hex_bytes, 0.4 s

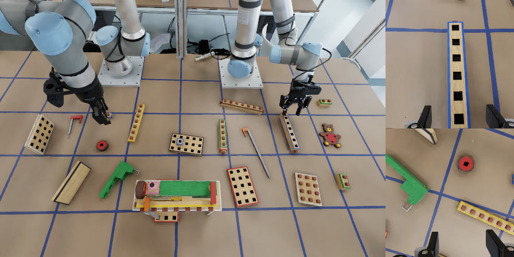R -281 536 354, 0 100 0, -36 0 93, 59. L 523 725 512, 2 87 -50, -100 0 -5, 66. Camera 809, 4 87 50, 100 -4 0

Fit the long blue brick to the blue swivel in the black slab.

8008008008008008005517FF80A8C08008008003F7
